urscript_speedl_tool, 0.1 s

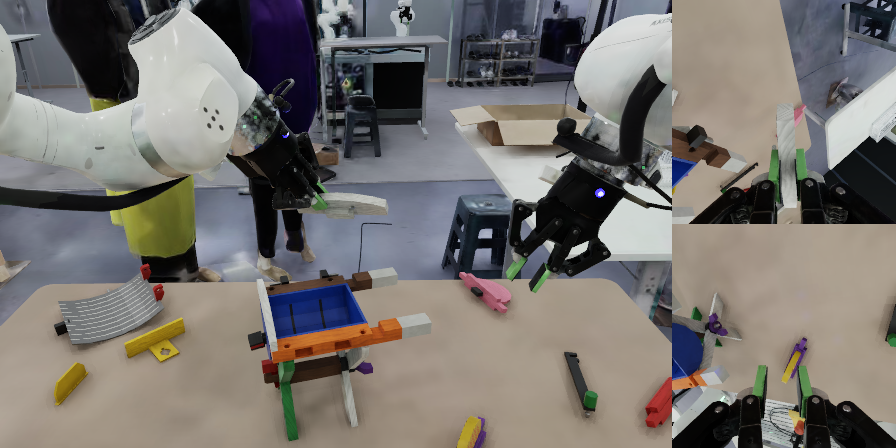R 250 365 580, -44 90 0, 87 42 -26, 30. L -32 301 712, 47 77 43, 19 -56 81, 14. Camera 567, -1 44 90, 100 2 0

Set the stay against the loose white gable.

speedl(in_tool([-0.030, 0.120, 0.030, -0.34, -0.15, -0.60]), a=5) # right
rq_move(167) # right
speedl(in_tool([0.000, 0.000, 0.000, 0.00, 0.00, 0.00]), a=5) # left
rq_move(255) # left
